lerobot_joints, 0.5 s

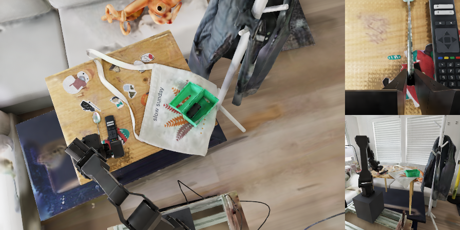R joints 35 111 68 -24 16 32, 375 207 24, 47 -1 -88, -1 -100 0, 6. Camera 113 -19 1105, 29 -7 -96, -26 -96 0
{"j1.pos": 35.0, "j2.pos": 110.9, "j3.pos": 68.0, "j4.pos": -23.9, "j5.pos": 15.7, "j6.pos": 32.4, "grip.pos": 7}

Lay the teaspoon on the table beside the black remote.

{"j1.pos": 35.1, "j2.pos": 111.0, "j3.pos": 67.6, "j4.pos": -23.3, "j5.pos": 15.7, "j6.pos": 32.4, "grip.pos": 23}
